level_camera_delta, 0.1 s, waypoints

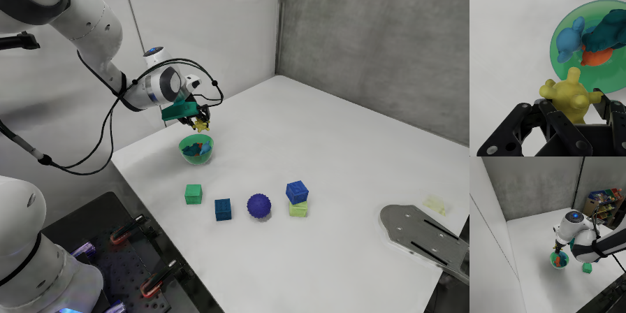R -164 568 796, 28 95 16, -96 26 12, 55. Camera 730, -3 68 73, 100 4 0

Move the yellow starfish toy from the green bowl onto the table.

R499496499502500500460
